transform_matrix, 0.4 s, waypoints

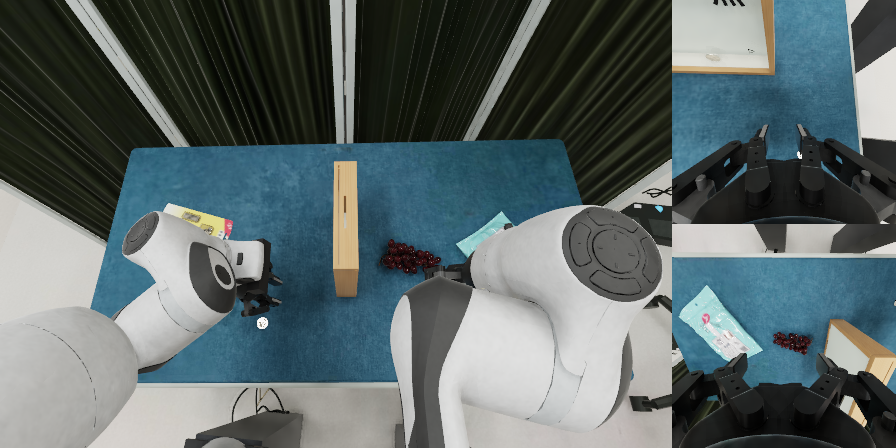R 362 -163 295, 20 2 -98, -9 100 0, 85. L 357 180 110, 0 -39 -92, -99 -10 4, 34. Camera 193 10 867, 40 6 -92, 9 -100 -3
right matrix: -0.975 -0.089 0.204 0.362 -0.087 0.996 0.016 -0.163 -0.204 -0.002 -0.979 0.295; gripper: 0.085
left matrix: 0.108 -0.994 -0.001 0.357 -0.915 -0.099 -0.392 0.180 0.389 0.043 -0.920 0.110; gripper: 0.034

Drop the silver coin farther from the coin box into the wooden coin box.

right matrix: -0.975 -0.088 0.203 0.362 -0.087 0.996 0.014 -0.163 -0.203 -0.004 -0.979 0.295
left matrix: 0.155 -0.988 0.003 0.306 -0.988 -0.155 -0.010 0.210 0.010 -0.001 -1.000 0.045
